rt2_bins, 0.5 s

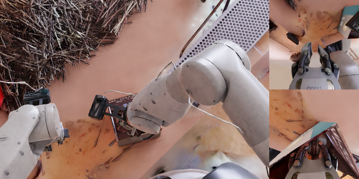R 393 -28 36, 28 26 -92, 65 -76 -2, 3. L 402 164 198, 0 0 -100, -31 -95 0, 19. Camera 149 62 1383, 22 -13 -97, -50 -86 0

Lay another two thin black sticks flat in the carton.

0 127 128 127 127 128 129 219 128 128 128 128 128 128 214
